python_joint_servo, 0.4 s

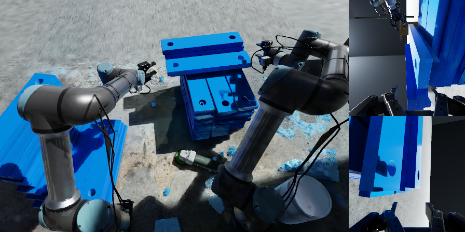R joints 53 -48 59 20 42 -113, 816 -510 429, 91 24 -34, 33 9 94, 57. L joints 79 -52 83 -30 -226 93, 762 97 392, 57 -82 -2, 2 4 -100, 62. Camera -112 18 1168, 56 -1 -83, -6 -100 -3
right.servo_j([0.923, -0.839, 1.028, 0.341, 0.738, -1.978])
right.gripper.move(0.057)
left.servo_j([1.374, -0.908, 1.451, -0.519, -3.947, 1.623])
left.gripper.move(0.062)

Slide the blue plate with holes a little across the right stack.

right.servo_j([0.927, -0.822, 1.004, 0.346, 0.742, -1.975])
right.gripper.move(0.056)
left.servo_j([1.368, -0.896, 1.449, -0.544, -3.961, 1.587])
